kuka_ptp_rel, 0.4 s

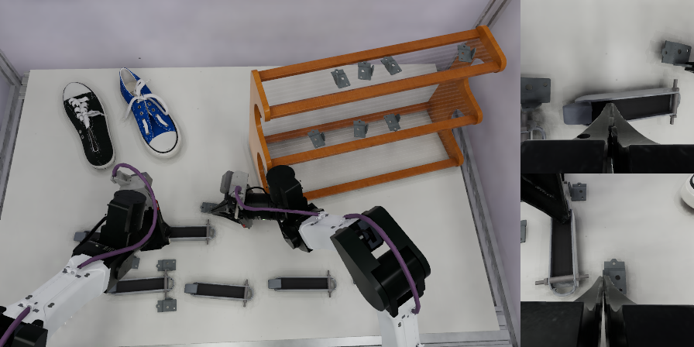R joints 32 122 58 42 -46 -17, 357 52 40, 16 95 -26, 99 -17 0, 2. L joints -21 87 38 1 3 -28, 320 159 33, 61 -29 -74, -1 -93 36, 0. Camera 7 2 1003, 41 -5 -91, -4 -100 4

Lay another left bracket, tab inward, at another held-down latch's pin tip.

R: PTP_REL {A1 0.32, A2 0.63, A3 -0.29, A4 0.72, A5 0.30, A6 0.12}
R: GRIP(0.0)
L: PTP_REL {A1 -0.02, A2 -0.07, A3 -0.07, A4 0.09, A5 -0.04, A6 0.01}
